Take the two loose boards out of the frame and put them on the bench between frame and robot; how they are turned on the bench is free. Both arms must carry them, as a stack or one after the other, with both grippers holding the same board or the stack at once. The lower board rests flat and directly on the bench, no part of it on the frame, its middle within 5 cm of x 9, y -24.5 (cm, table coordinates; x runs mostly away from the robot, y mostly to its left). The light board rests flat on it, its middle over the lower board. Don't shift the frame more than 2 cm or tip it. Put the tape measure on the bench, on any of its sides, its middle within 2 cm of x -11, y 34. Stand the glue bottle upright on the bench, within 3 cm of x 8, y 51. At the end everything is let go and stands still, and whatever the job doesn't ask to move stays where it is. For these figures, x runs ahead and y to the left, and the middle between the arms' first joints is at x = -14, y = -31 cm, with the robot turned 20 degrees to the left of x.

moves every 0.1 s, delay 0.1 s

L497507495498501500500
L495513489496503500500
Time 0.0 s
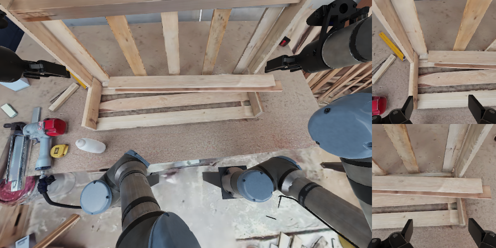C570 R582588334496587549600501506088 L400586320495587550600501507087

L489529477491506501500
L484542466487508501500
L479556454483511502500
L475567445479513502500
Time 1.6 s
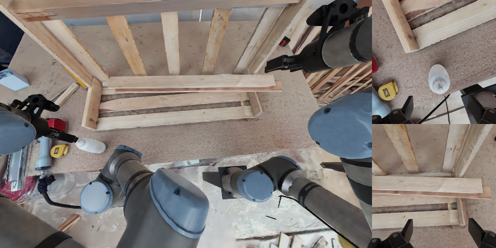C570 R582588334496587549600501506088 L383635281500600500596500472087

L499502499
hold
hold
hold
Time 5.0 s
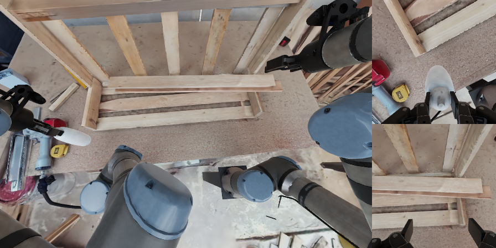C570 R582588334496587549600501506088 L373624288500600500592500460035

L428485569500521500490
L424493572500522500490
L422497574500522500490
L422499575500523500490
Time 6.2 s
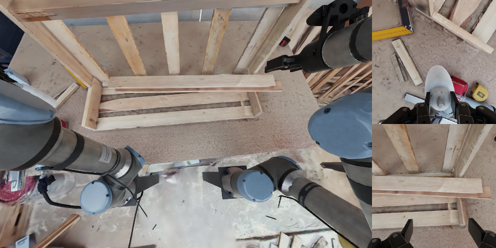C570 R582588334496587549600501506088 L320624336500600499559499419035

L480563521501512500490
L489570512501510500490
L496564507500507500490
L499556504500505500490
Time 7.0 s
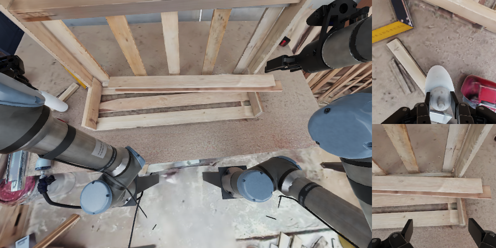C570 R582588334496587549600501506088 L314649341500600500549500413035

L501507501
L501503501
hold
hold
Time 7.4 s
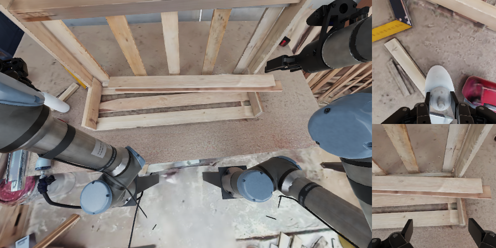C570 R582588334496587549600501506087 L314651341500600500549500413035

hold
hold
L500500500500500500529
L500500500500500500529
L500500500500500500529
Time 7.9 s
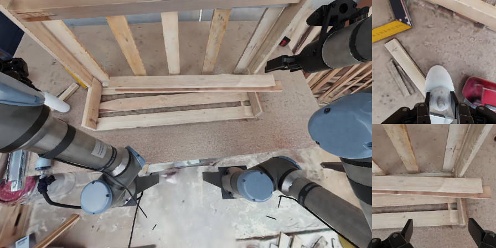C570 R582588334496587549600501506087 L315651341500600500548500413035

L500500500500500500529
L500500500500500500527
L500500500500500500511
hold
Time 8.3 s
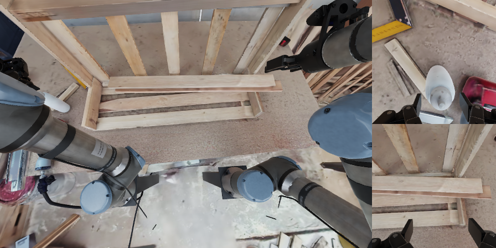C570 R582588334496587549600501506087 L315651341500600500548500413064

hold
L500490500500500500508
L500481500500500500508
L500467498500500500519
L501456496500501501519
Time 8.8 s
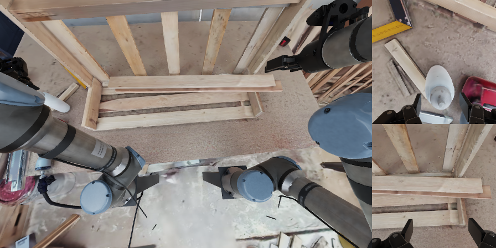C570 R582588334496587549600501506087 L315649341500600500548499413069

L505460484500503502517
L508467472499506503515
L514481453499509504507
L519494438499512505500
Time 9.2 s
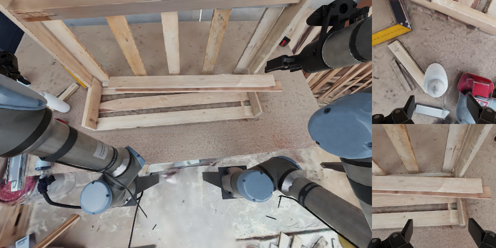C570 R582588334496587549600501506087 L316640337499600499545500411085

L524503422498515507500
L528509411498518508500
L530512404498519509500
L532514400498520509500
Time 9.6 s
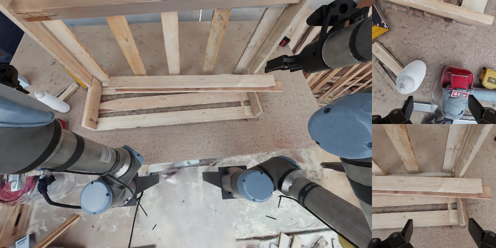C570 R582588334496587549600501506087 L323641319493600498533501406087

L532516399498520509500
L532517400498520509500
L528527407498519509500
L524537413498518508500
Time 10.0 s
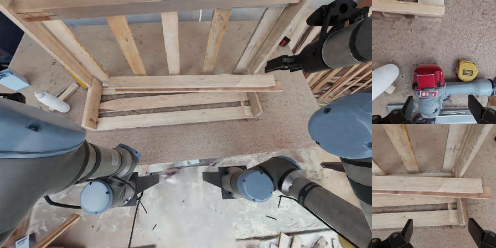C570 R582588334496587549600501506087 L331644295486599499517501401087

L514551431498514507500
L506562447498510505500
L500560466499506503500
L496554480499504502500
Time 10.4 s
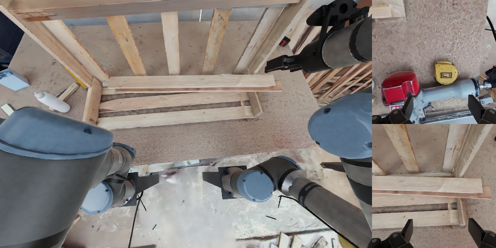C570 R582588334496587549600501506087 L334657279480598499505500400087

L497538489
L497524494
L498513497
L499506498
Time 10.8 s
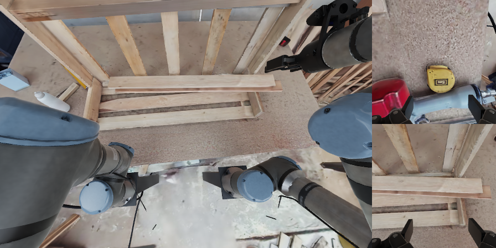C570 R582588334496587549600501506087 L333666276479598499503500400087

L499503499
hold
hold
hold
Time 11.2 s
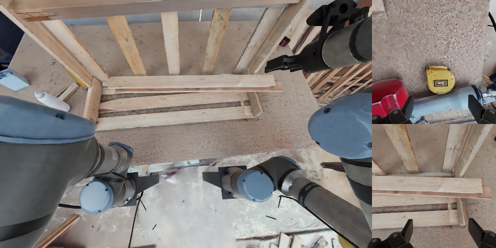C570 R582588334496587549600501506087 L333667276479598499503500400087

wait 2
L499511498
L497522496
L495535495
L492545494
L491548496
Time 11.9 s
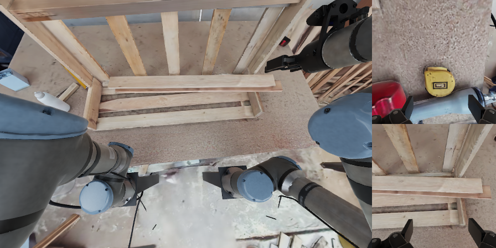C570 R582588334496587549600501506087 L332672275479598499503500400087

L491548497
L492544498
L492540499
L495529499
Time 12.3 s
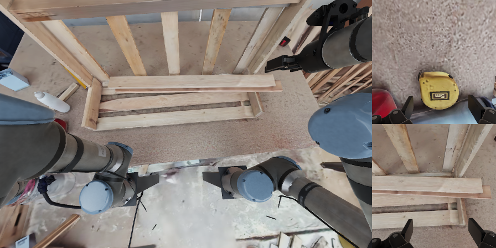C570 R582588334496587549600501506087 L330684274479598499503500400087

L497519500
L498510500
L499505500
L500502500500500500460
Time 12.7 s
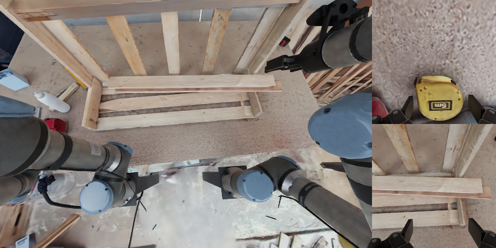C570 R582588334496587549600501506087 L329688274479598499503500400087

L500501500500500500460
L500500500500500500460
hold
L500500500500500500460
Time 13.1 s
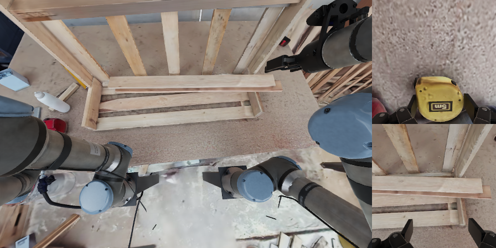C570 R582588334496587549600501506087 L329688274479598499503500400071

L500500500500500500460
L500500500500500500460
L502491501500500500460
L503483502
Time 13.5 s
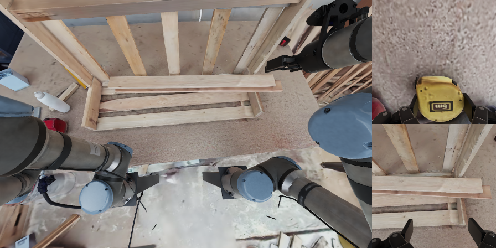C570 R582588334496587549600501506087 L329688274479598499503500400071

L511481508
L518482515
L528487522
L535491527
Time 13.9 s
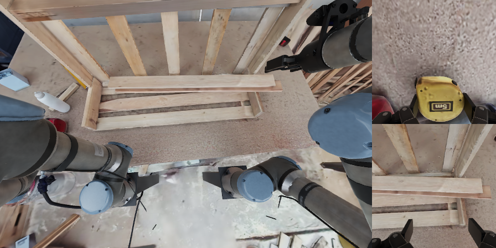C570 R582588334496587549600501506087 L332684276480598499503500400071

L535500526
L532508523
L523513517
L514516511
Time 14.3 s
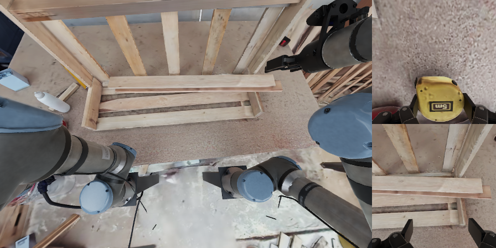C570 R582588334496587549600501506087 L340685282479598499503500400071

L508514506
L504510503
L502505502
L501503501
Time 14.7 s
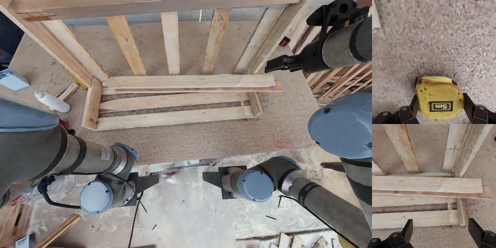C570 R582588334496587549600501506087 L342688284479598499503500400071

hold
hold
hold
L500499500500500500516
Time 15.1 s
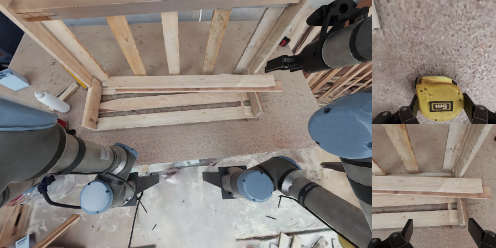C570 R582588334496587549600501506087 L342688284479598499503500400071

L500499500500500500516
L500499500500500500516
L500499500500500500516
L500499500500500500515
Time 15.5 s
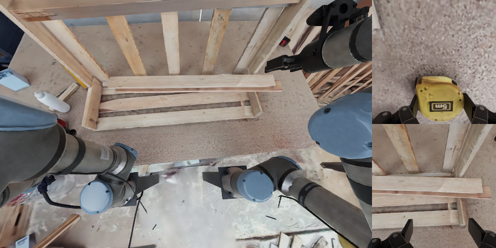C570 R582588334496587549600501506087 L342688284479598499503500400086

hold
hold
hold
R499503501499502501500 L502489500
R498506503499505501500 L504479500
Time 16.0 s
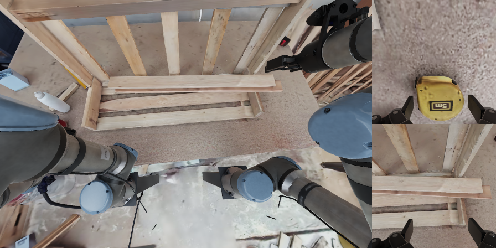C570 R582588334496587549600501506087 L342688284479598499503500400087

R495513506498510502500 L509458500
R493519509497514503500 L512441500
R490528512495520504500 L519426502
R488534515494524505500 L525415504
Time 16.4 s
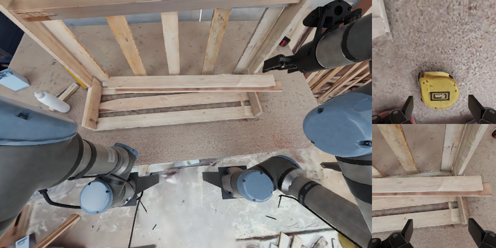C570 R581591335499588548600503497087 L344677284479598499503500400087

R486540518493529506500 L539419514500500499500
R484544520493532507500 L552426523500500498500
R484546521492534507500 L566446535500500496500
R483547522492535507500 L576464545500501495500
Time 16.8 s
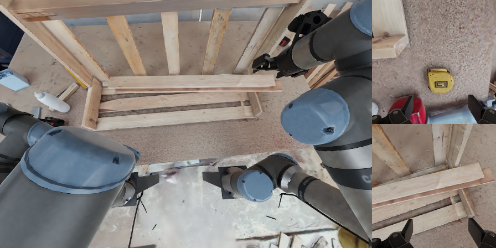C570 R577600339505591542596507473087 L353658288480598499503500400087

R483548522492535507500 L584480553500501494500
R482549522492536507500 L589491557500501494500
R482549522492536507500 L592497560500501494500
R482549522492536507500 L593501562500501493500
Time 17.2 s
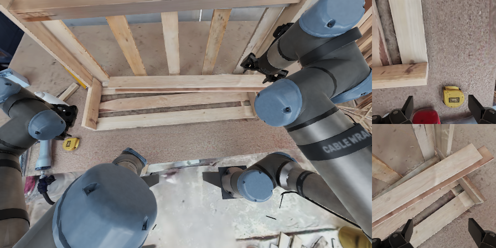C570 R573612345511594533583510445087 L373653302485599500503500400087

R482549522492536508500 L594502562500501493500
R481548522492536508500 L595503563500501493500
R481548522492536508500 L595503563500501493500
R482548522492536508500 L596504563500501493500
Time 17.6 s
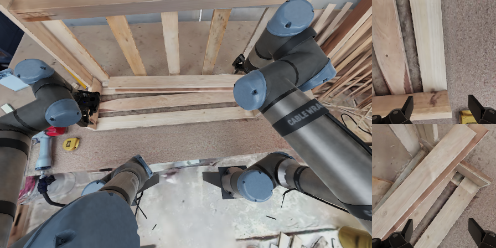C570 R568624350513597522563510423087 L395653318491600500502500400087

R482548522492536508500 L596504563500501493500
R482548522492536507500 L596504563500501493500
R482548524492536507500 L596504564499501493500
R482549527492536507500 L596504564499501493500
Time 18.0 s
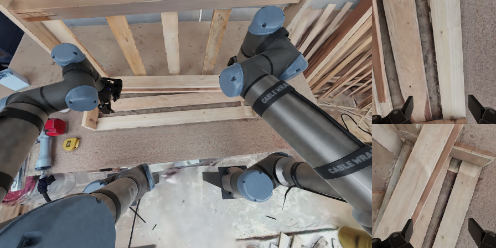C570 R564635355512599512536507407087 L417654334496600500501500400087

R484547531493533507500 L596505564499501493500
R486546535494530506500 L596505563500501494500
R490541538495523505500 L591507564500501494500
R493536540496518504500 L586508565500501494500
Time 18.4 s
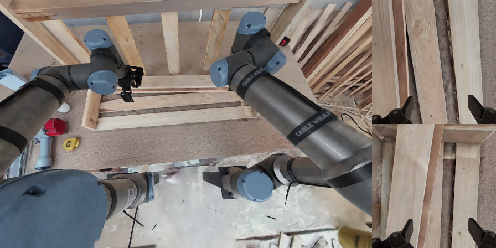C570 R560646362509600503510502401087 L440655350502600500500500400087

R496530541498512503500 L570513567500501495500
R499526541499508502500 L556518569500501496500
R500522540499504501500 L538522567
R501519539 L525525565
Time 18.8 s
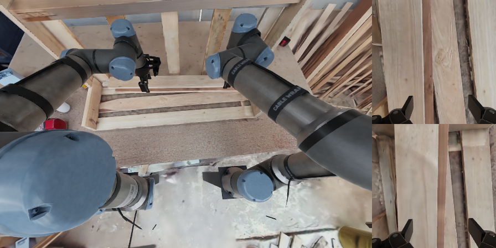C570 R559654372507600500500500400087 L455657366506600500499500400087

R502515534 L515524557
R502512529 L509522549
R502509520 L505517534
R501505513 L503512522
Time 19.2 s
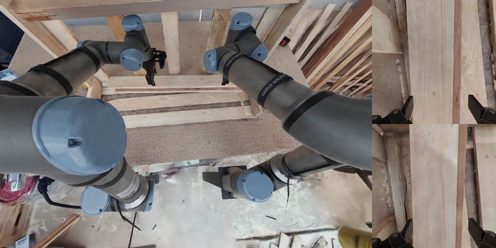C570 R559657379507600500500500400087 L458662379506600500499500400087

R501503507 L502508512
R500501504 L501505506
R500501502 L501503503
L501502502
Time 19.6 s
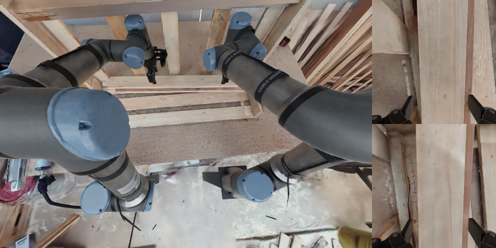C570 R559658381507600500500500400087 L459664382506600500499500400087

L501502501
hold
hold
hold
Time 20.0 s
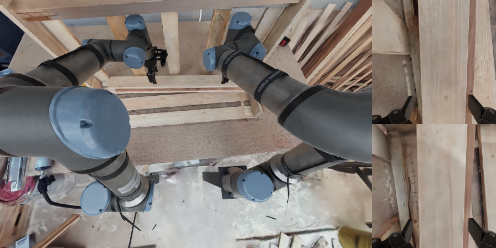C570 R559658381507600500500500400087 L459664382506600500499500400087

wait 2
R500501498 L500502496
R500502497 L500504492500499500500
R501511497 L500513492
R502519497 L501519494
R502525498 L501524496
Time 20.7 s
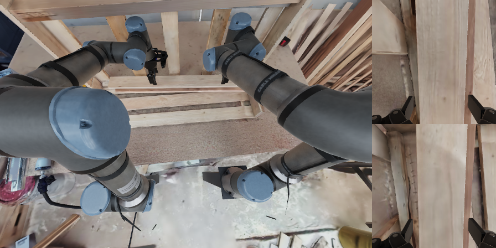C570 R559659381506600500500500400087 L459667381506600500500500400087

R502530498 L502528498
R502524498 L501524499
R502517498 L501516499
R501509498 L501509499
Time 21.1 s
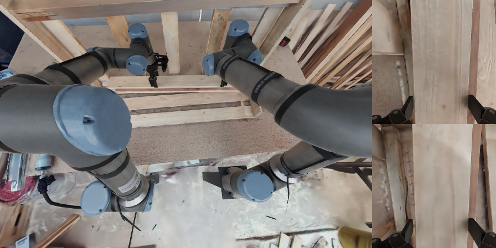C570 R559665381506600500500500400087 L459672381506600500500500400087

R501504499 L500503499
R500501499500499499460 L500501500499500500460
R500499499500499499460 L500499500499500500460
R500498500500499499460 L500499500499500500460
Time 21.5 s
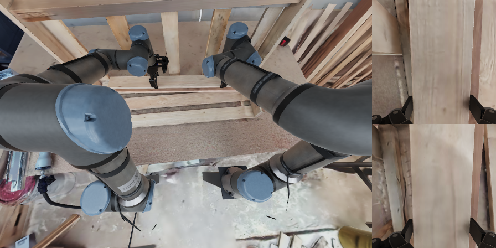C570 R560667381507600500500500400087 L460673381506600500500500400087

R500498500
R499497500500500500460 L500499500500500500460
R499497500500500500460 L500499500500500500460
R499497500500500500460 L500500500500500500460
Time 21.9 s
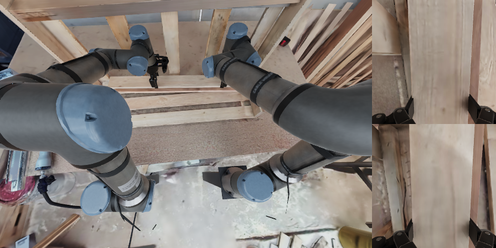C570 R560667380507600500500500400081 L460673380506600500500500400080

R499497500
R499498500
R499498500
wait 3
R499490499 L500491499
R499482497 L500482497
R499481487 L500482487
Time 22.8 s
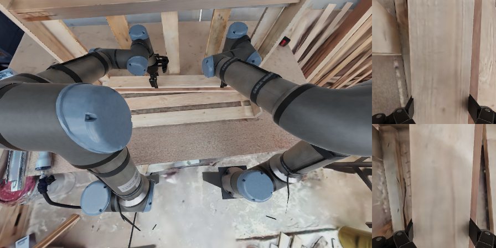C570 R560665380508600500500500400081 L460672380506600499500499400081

R499484477 L499482477
R499491461 L499489462
R498498447 L499496449
R498502437 L499501439500500499490
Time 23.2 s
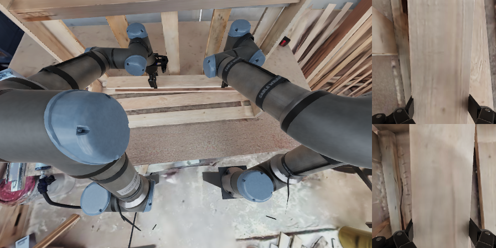C570 R560661374507600500500500400081 L460669374506600499500499400081

R498504431500501500490 L499504434
R498505430 L499505433
R498506431 L499505434501501499490
R499510441 L500509444
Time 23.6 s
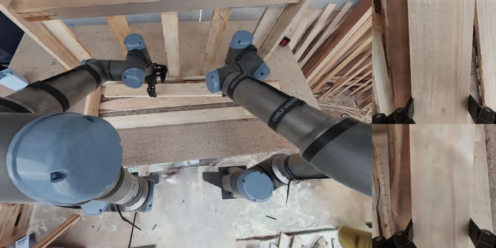C570 R560662358508600500500500400081 L460670358507600499499499400081

R499514451 L500513453
R499521467 L500521468
R499526479500501499490 L500527480
R499526488 L500527489
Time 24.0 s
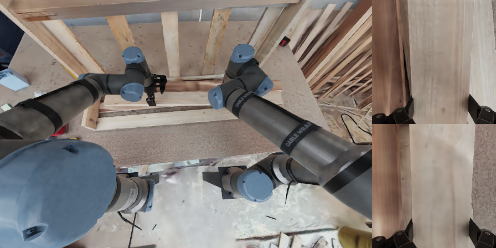C570 R560665347508600500499500400081 L460673348507600500499500400081

R500524494 L500525495
R500518497 L500518497
R500513499 L500512498
R500508499 L500507499
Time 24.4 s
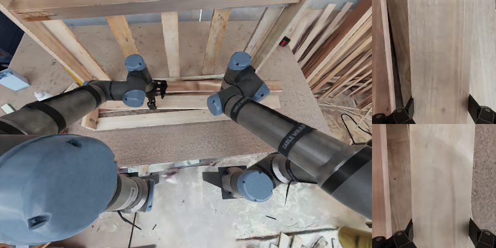C570 R560670345509600500499500400081 L460678347507600500499500400081

R500505500 L500504499
R500503500 L500502499
R500502500
R500502500
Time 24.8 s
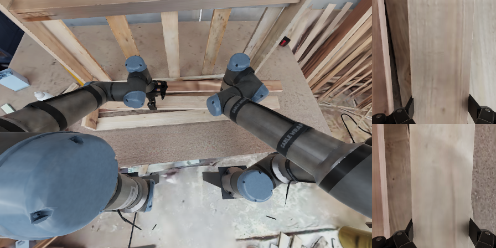C570 R560671345509600500499500400081 L460679347507600500499500400081

hold
R500502500500500501514 L500501499500500499514
R500502500500500501507 L500501499500500499507
R500501500500500501507 L500501499500500499507
R500501500500500500507 L500500499499500499507
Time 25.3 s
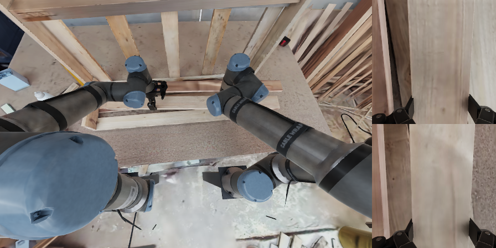C570 R560671345508600500499500400081 L460679347507600500499500400081

R500501500500500500507 L500500499499500499507
hold
hold
hold
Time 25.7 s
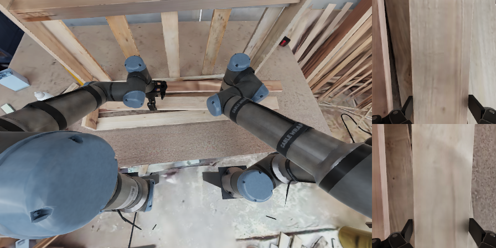C570 R559671346508600500499500400088 L460679347508600500499500400087

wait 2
R500491499 L500489500
R500481500 L501478500
R501469501 L501465502
R501459505 L502456504
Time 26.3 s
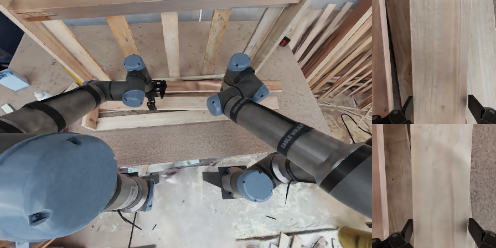C570 R560669345509600500499500400088 L460676347508600499499499400087

R506464516 L507461516
R511471527 L511469527
R518482544500500501500 L519481543501500501500
R523491557 L525492557
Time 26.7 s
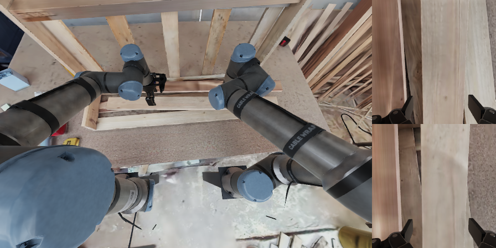C570 R561661349508600500499500400088 L461667351508600500499500400087

R527497566500500502500 L528499565
R529501570 L530503569
R526502561 L526504560500500502500
R522502552 L522504550
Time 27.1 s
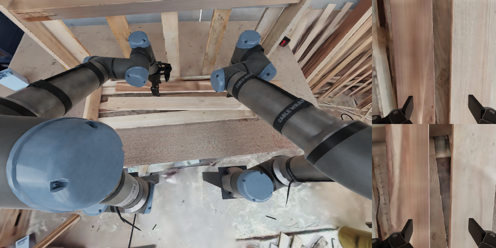C570 R567661365507600500499500400088 L467667367508600500499500400087

R515501536 L516503534
R509500522 L510502520
R505500512 L506502511
R502499506 L504501505
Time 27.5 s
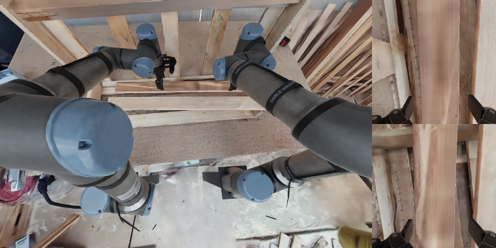C570 R571661373507600500499500400088 L470667375507600500499500400087

R501499503 L502501502
R500499502 L502501500
hold
hold
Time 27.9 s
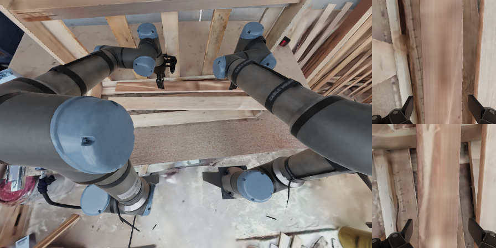C570 R571661374507600500499500400088 L471667375506600500499500400087

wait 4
R500504501 L500506500
R500508502 L500512500500500499500
R501515502 L501519500
R502522501 L501524500
